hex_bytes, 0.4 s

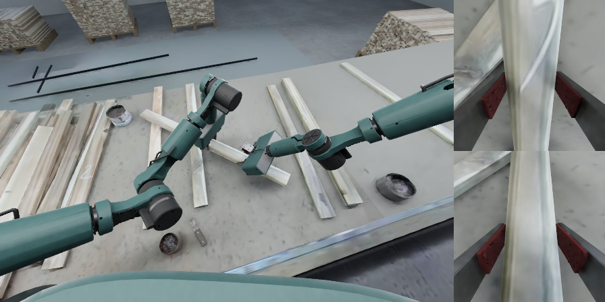R 50 513 294, -51 81 29, 50 0 87, 49. L -83 514 371, -11 99 6, 50 0 87, 49. Base. Head 3 58. Camera 570, -2 84 54, 100 3 0

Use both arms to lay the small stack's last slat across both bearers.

8A69F6866AC080B415F1983E7237F688280833BF15800800800800800
